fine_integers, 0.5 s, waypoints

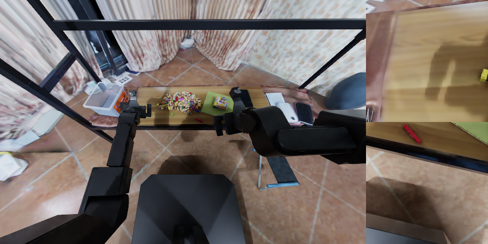R 439 -144 234, 46 11 -88, 22 -98 -1, 99. L 616 265 118, 86 8 -51, 1 -99 -14, 99. Base. Camera 220 24 622, 50 0 -87, 0 -100 -1
43876,-14424,23417,-29732,-3279,-7382,9942,61579,26542,11757,-26266,898,-14808,9926,0,0,0

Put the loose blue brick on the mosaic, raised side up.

43867,-14407,23396,-29732,-3278,-7375,9942,61580,26541,11763,-26264,898,-14811,9916,2461,677,-50
